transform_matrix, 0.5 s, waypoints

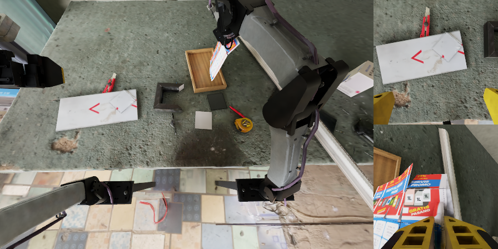R 580 -193 232, 74 -36 -57, 15 -74 65, 9. L 276 350 316, 52 0 -86, 0 -100 0, 94. Camera 44 -3 561, 39 -1 -92, -2 -100 1
right matrix: 0.661 0.145 0.736 0.580 0.563 -0.744 -0.359 -0.193 0.495 0.652 -0.574 0.232; gripper: 0.009
left matrix: 0.857 -0.002 0.516 0.276 -0.003 -1.000 0.001 0.350 0.516 -0.002 -0.857 0.316; gripper: 0.094

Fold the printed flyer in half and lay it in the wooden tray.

right matrix: 0.639 0.130 0.758 0.580 0.565 -0.748 -0.348 -0.131 0.522 0.651 -0.552 0.155; gripper: 0.000
